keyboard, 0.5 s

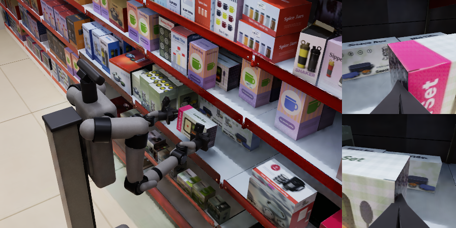R 191 1228 1611, 63 3 78, 78 -1 -63, 0. L 56 1230 1808, 96 5 28, 28 3 -96, 0. Base. Camera 1072, 0 56 83, 100 0 0

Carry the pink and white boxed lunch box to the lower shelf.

R> a2 f56 w3 L> a3 f57 w3 k1
